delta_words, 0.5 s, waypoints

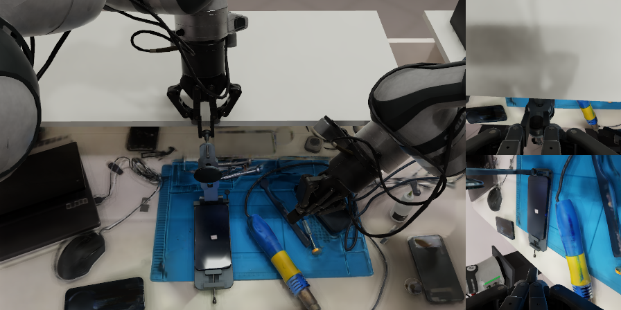R 114 696 424, -69 66 -29, 66 74 11, 0. L -50 600 555, 1 93 -35, 100 0 5, 19. Camera 838, 0 77 64, 100 0 0

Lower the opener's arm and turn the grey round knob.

R right 0 open 1 L right 3 down 1 near 44 tipaway 12 tipleft 1 close 19
